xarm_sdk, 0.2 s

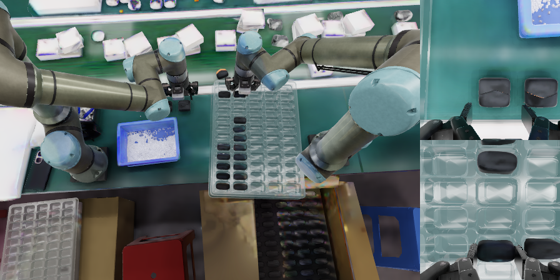R 261 -148 54, 0 1 -100, 9 100 1, 51. L 253 97 55, 0 1 -100, 0 100 1, 67. Camera -270 -2 1022, 32 0 -95, -6 -100 -1
right.set_servo_cartesian([261.2, -147.5, 53.8, 179.6, -0.1, 175.1])
right.set_gripper_position(492)
left.set_servo_cartesian([253.3, 96.6, 54.7, 179.7, -0.2, 179.8])
left.set_gripper_position(653)

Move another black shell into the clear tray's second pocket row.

right.set_servo_cartesian([261.2, -148.4, 50.1, 179.6, -0.1, 175.1])
right.set_gripper_position(155)
left.set_servo_cartesian([253.3, 96.8, 54.8, 179.7, -0.2, 179.8])
left.set_gripper_position(648)
